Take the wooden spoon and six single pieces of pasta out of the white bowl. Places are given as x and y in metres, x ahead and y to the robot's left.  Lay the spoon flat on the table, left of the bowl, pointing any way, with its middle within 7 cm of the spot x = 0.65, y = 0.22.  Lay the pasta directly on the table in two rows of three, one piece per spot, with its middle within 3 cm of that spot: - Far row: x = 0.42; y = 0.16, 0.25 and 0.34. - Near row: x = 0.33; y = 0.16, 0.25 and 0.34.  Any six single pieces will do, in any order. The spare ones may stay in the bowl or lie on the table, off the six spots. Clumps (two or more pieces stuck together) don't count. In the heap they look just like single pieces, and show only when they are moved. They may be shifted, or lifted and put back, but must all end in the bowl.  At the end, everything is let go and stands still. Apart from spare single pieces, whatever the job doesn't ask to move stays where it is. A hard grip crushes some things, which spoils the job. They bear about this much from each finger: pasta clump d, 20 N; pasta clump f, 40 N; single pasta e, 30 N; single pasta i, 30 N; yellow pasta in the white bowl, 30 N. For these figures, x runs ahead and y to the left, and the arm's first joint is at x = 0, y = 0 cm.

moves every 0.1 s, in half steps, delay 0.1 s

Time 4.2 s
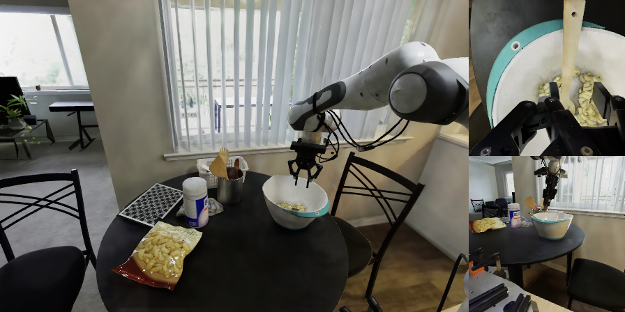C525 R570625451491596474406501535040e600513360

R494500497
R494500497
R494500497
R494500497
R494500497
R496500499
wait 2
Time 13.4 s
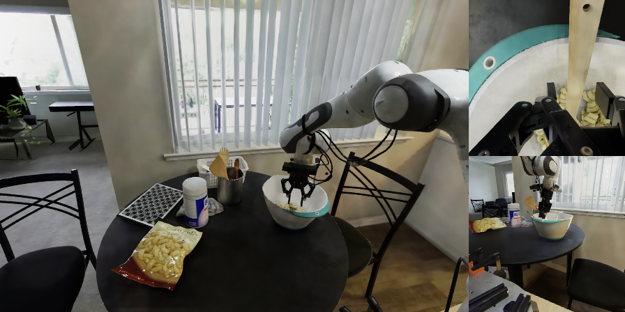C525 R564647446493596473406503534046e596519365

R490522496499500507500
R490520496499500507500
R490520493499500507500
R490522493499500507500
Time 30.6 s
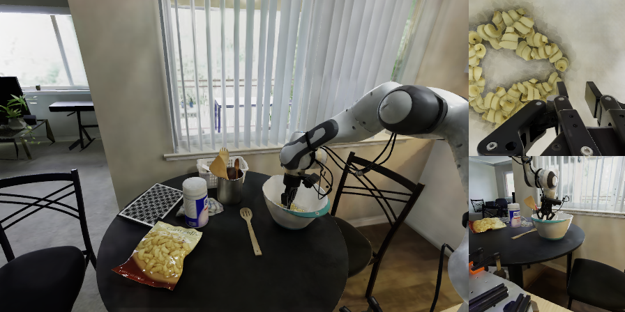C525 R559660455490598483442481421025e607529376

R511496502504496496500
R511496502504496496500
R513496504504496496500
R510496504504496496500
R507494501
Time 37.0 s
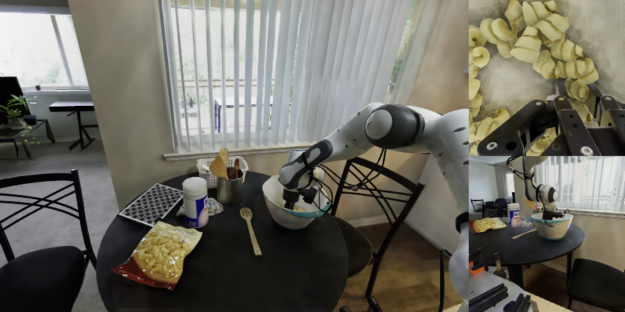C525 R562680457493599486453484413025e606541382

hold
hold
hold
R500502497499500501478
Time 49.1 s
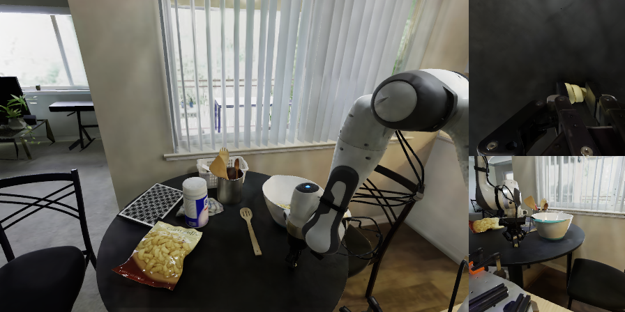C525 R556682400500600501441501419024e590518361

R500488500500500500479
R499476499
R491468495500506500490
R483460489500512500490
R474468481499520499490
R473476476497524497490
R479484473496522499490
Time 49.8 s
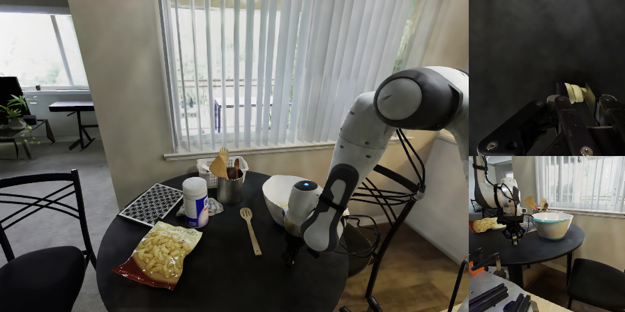C525 R552679400499600502435501424024e590517360

R489494476497516497490
R496500483497510497490
R504504487497506497490
R505510488497504497490
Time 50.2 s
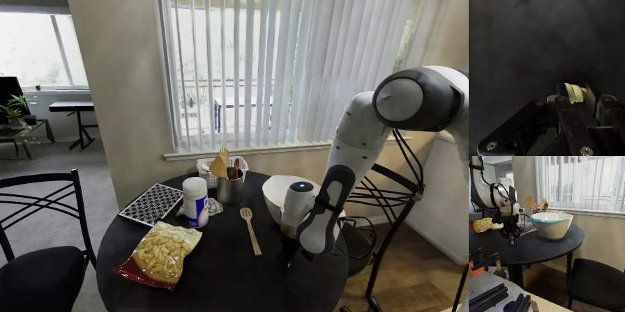C525 R550680398499600502431501427024e587517359

R505514491
R504516493
R501512496
R501508499
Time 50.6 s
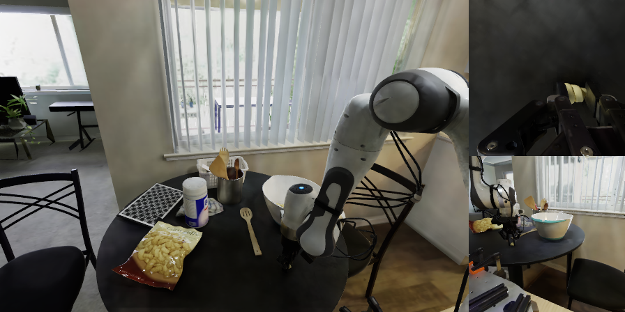C525 R550681397500600501431501428024e587518359

R500504500
hold
hold
R499500499497502500514
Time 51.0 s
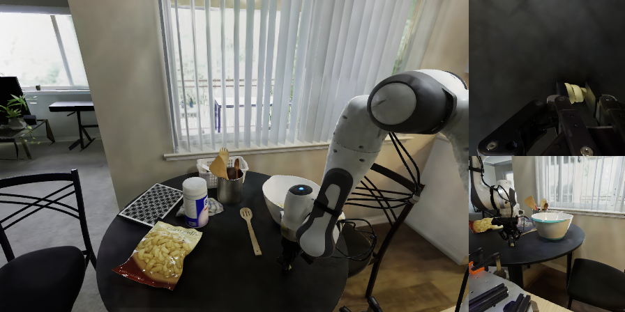C525 R551682397500600501431501428024e586519359

R499500499497502500509
R499474499497500500509
R500450500
R505416513497504500500
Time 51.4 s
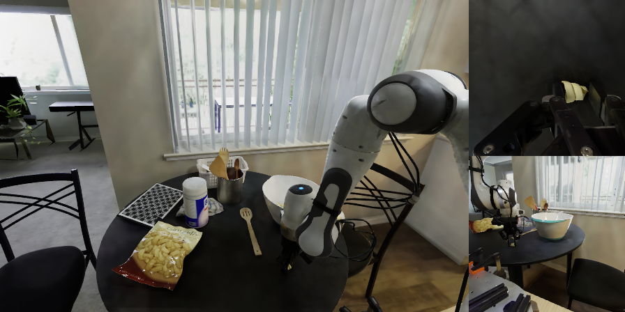C525 R549680398499600501429500430033e589516358

R515388525494508500500
R527364541493514499500
R538352554490518499500
R539348561490520499500
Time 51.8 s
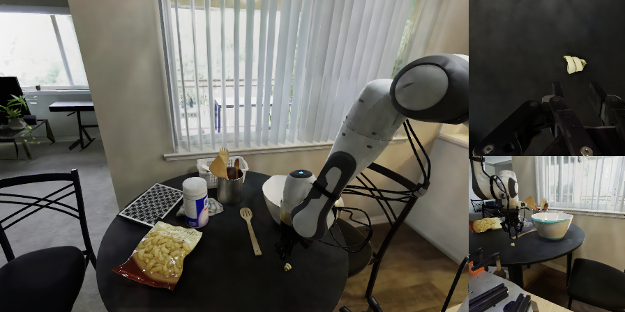C525 R551663407498600499422498438033e596509352

R538350562489520500500
R534354561487520499500
R531358558486522501500
R527372571487522502500
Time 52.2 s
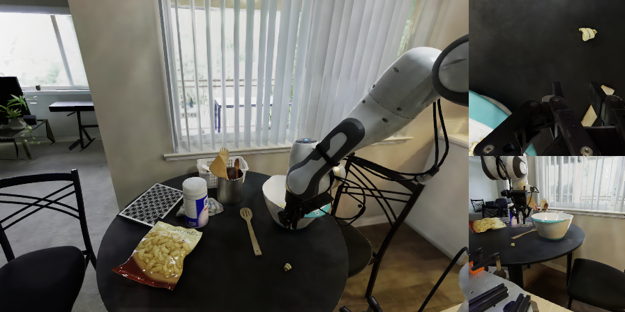C525 R555645417498600496415496448033e602503345

R525386582487524502500
R522422588487520502500
R518456590487520502500
R512482590487520502500
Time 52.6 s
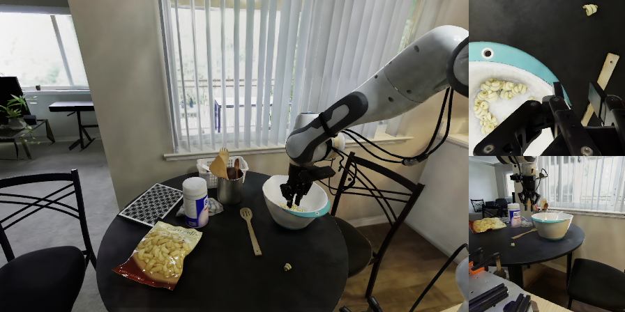C525 R558630431496600494409494458033e604502344

R507502563487514502500
R504508566487514502500
R503508573487516502500
R505502586487518502500
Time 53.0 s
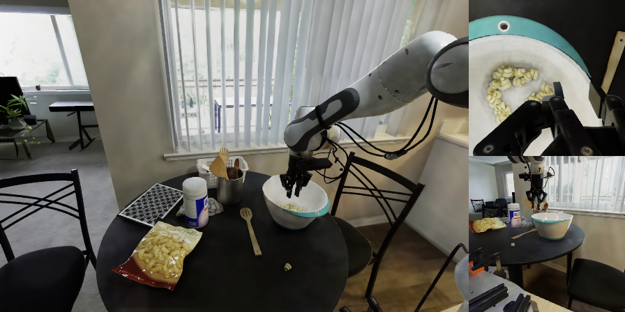C525 R559630442495600492406493466033e604506351

R506500568489512503500
R503510571489514503500
R503518573486518503500
R503524582486522503500
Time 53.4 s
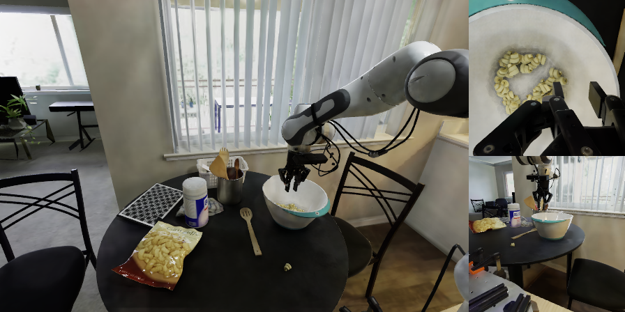C525 R560631453494599490404492473033e603513360

R500550568489516503500
R498574547490510502500
R494590527492504503500
R492592512493502502500
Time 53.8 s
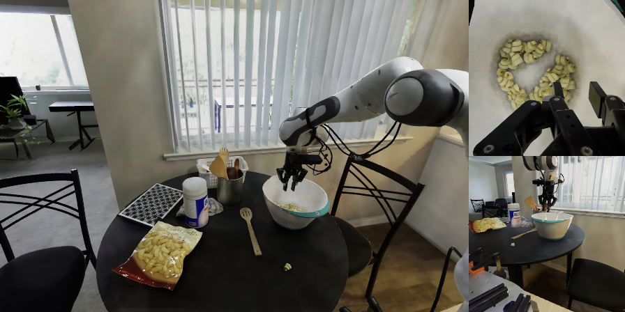C525 R560640461493599487403490479033e602521368

R492582506
R492566500
R492552500
R494536500
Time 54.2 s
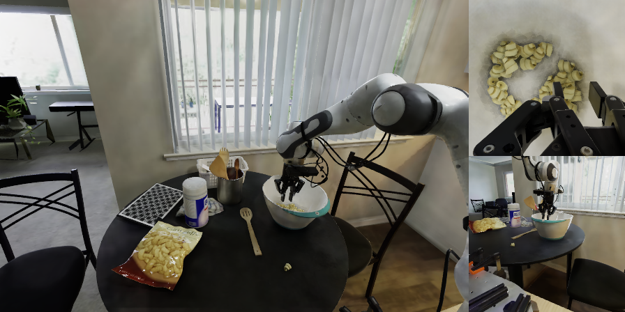C525 R559653460493599485403490480033e601527373

R499528501
R500522503
R501520501
R501518501
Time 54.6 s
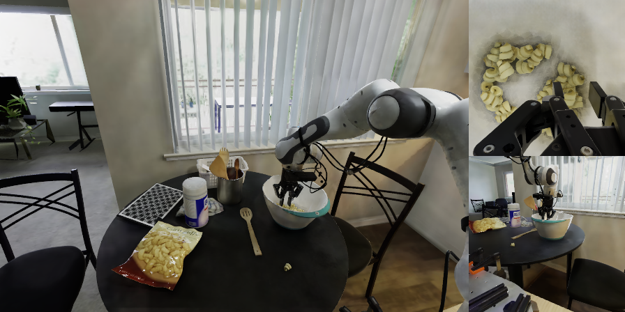C525 R558657460492599485403489480033e600529375

R501518501
R500518500
R500518500
R501512501
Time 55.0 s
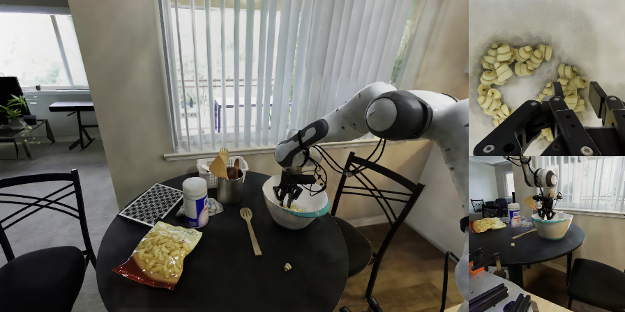C525 R558660460492599485403489480033e600530375

R503506503
R503500503
R503498503
R503498503
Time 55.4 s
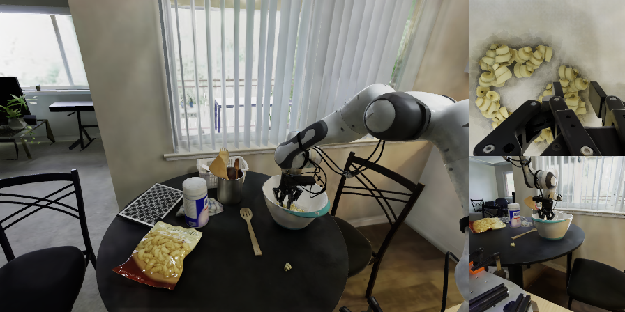C525 R558661460492599485403489480033e599531376

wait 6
R497516497
R494534495
R493546493
R490552493
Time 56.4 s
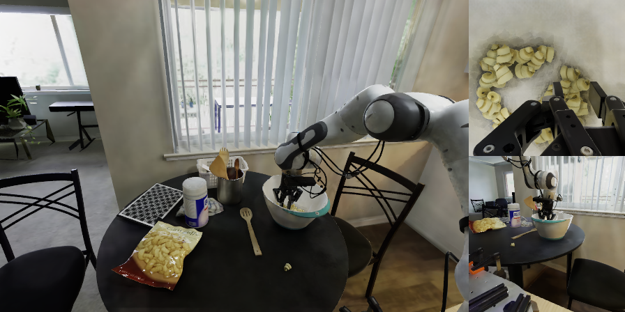C525 R558664459493599485403490480033e599532376

R490550496
R491546498
R493542499
R494540500
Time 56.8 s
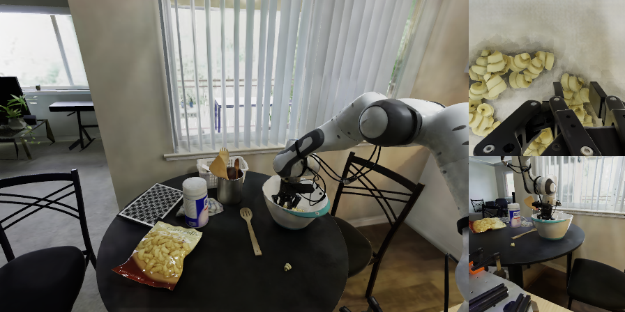C525 R557671458492598485403489480033e598536378

R499534501
R502528504
R506524505
R507520507
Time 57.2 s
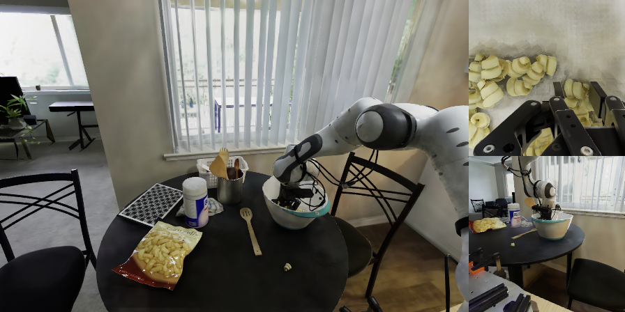C525 R558676457492598485403489481033e598538379

R507520507
R507518507
R506516505
R510520507
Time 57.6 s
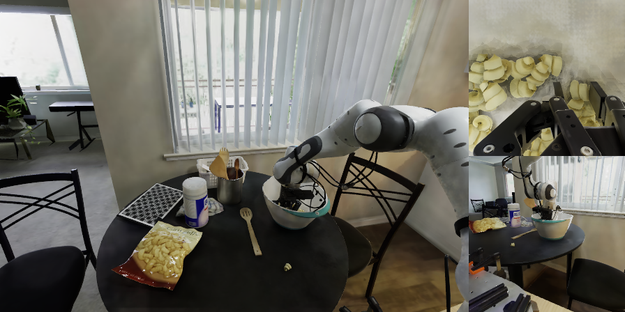C525 R559677458493599485402490481033e598540380

R514524505
R514524505
R513524504
R513524504
R511524502
R511524502
R511524502
R511524502
R511524502
R511524502
R511524502
R511524502
R511524502
R511524502
R511524502
R511524502
R511524502
R511524502
R511524502
R511522500
R511522500
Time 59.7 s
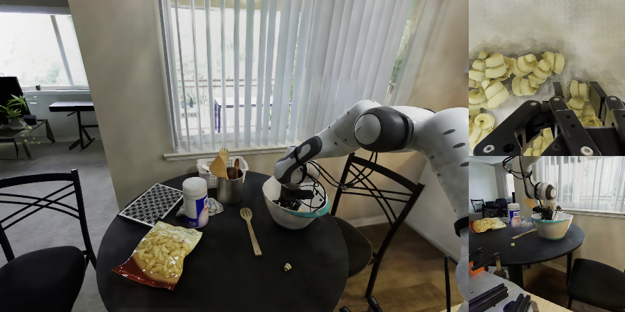C525 R559678459493599485402490481033e598540380

R511522500
R507516501
hold
hold
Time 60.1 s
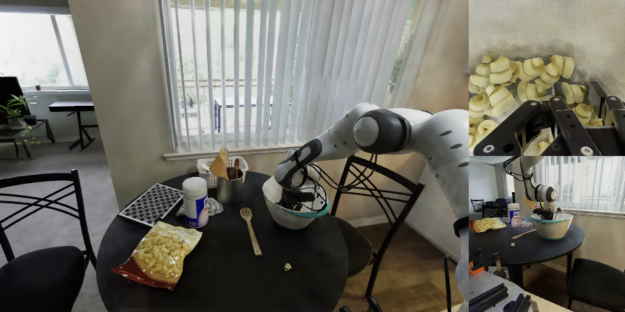C525 R561680458493599485402490481033e598541381

hold
R499500501500498503471
R499500501500498503471
R497500500500500503474
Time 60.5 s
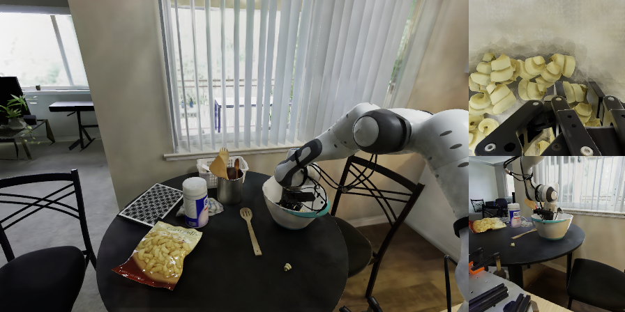C525 R561680459493599485402490481023e598541381

R494500497500500503481
R494500497500500503481
R494500497500500503481
R497476497
R499454499
R503430500
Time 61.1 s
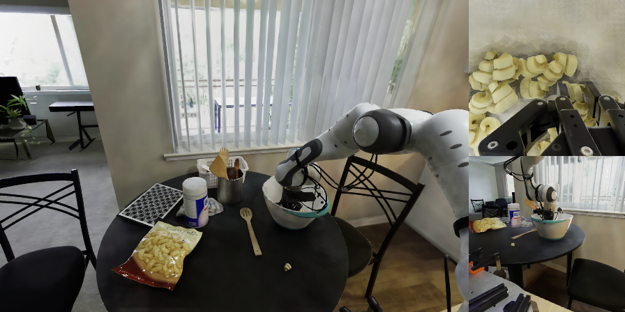C525 R561680459493599486402490480023e599541381

R504408498501500501490
R506378497506500500490
R507356493508500497490
R504336490514500494490
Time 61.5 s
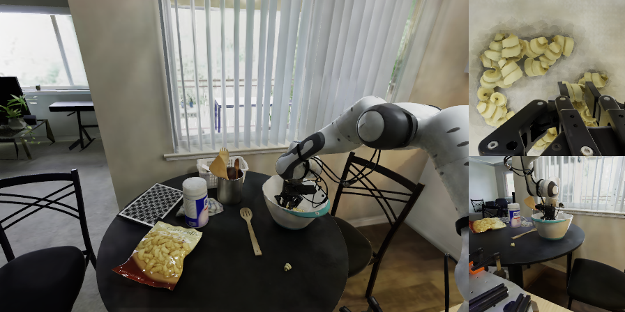C525 R561665465491599492403490480023e599533377

R502324486517500491490
R496326480516502488490
R493332478516502485490
R495360473514504485490
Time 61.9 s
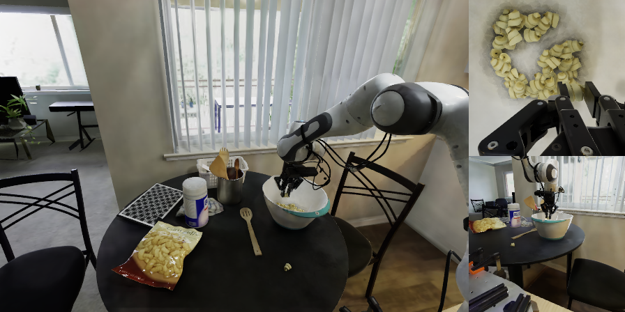C525 R558644469493600502403493478023e600523370

R499386472512504487490
R507430469507504490490
R514462467501504490490
R520484467500504492490
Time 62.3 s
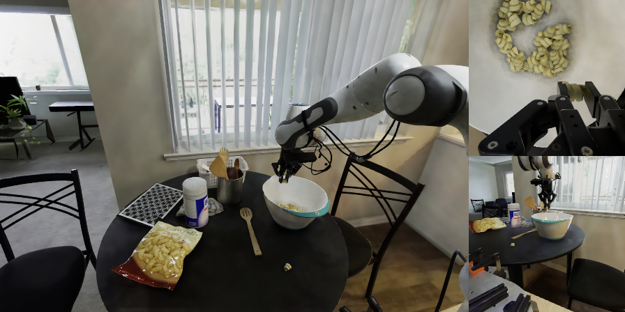C525 R556631469495600508403497478023e599517363

R520492469497504492490
R516490471498504493490
R513486474498504493490
R512486475498504493490
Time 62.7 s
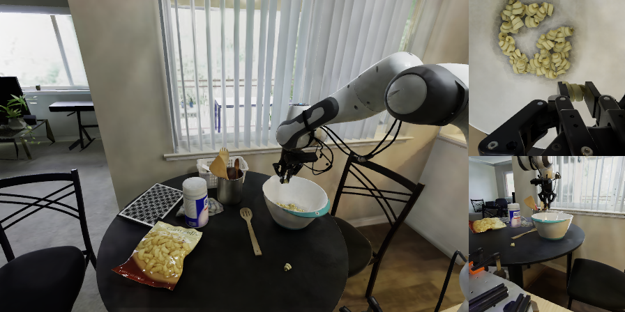C525 R557631469496600508402498478023e599516362

R512486475498504493490
R512486475498504493490
R510486474498504493490
R510484474498504493490
R509486476498504496490
R509486478
R510488480
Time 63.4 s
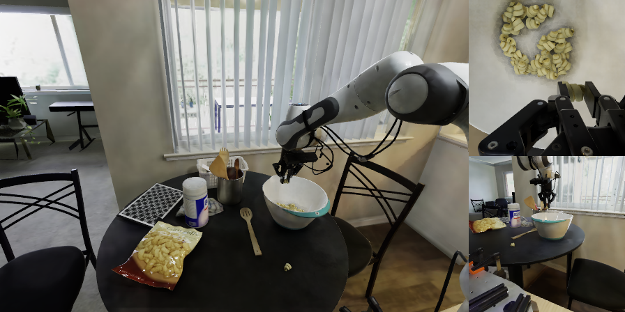C525 R557631468497600508402498479023e599515362

R509488481
R508488480
R508488480
R508488480
R508488480
R508488480
R506490481
R504492487
